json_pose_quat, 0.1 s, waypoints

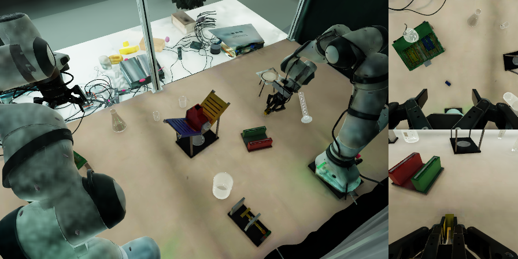R 443 -486 36, -2 71 -70, 100 4 2, 18. L 514 494 498, -6 0 -100, -4 -100 0, 88. Camera -189 381 1154, 52 -29 -80, -49 -87 0
{"right": {"position": [0.443, -0.486, 0.036], "rotation": [0.273, -0.637, -0.667, -0.272], "gripper": 0.018}, "left": {"position": [0.514, 0.494, 0.498], "rotation": [0.001, 0.999, -0.020, -0.030], "gripper": 0.088}}

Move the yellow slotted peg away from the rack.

{"right": {"position": [0.441, -0.493, 0.019], "rotation": [0.276, -0.645, -0.660, -0.269], "gripper": 0.000}}
